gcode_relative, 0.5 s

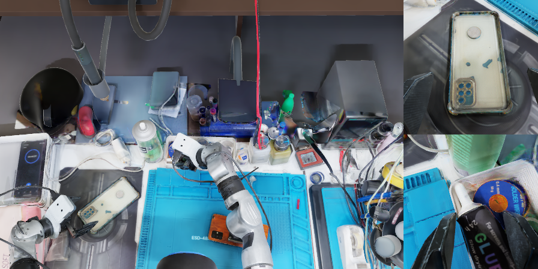R 414 59 47, 26 66 -70, 93 -37 -1, 42. L 244 309 70, 53 -59 -61, -75 -66 0, 82. Camera -8 -34 1043, 45 3 -89, 2 -100 -2

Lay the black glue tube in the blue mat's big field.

T1 G91 G1 X1.0 Y-0.2 Z0.8 A-0.3 B-0.4 C-0.3 S0.0
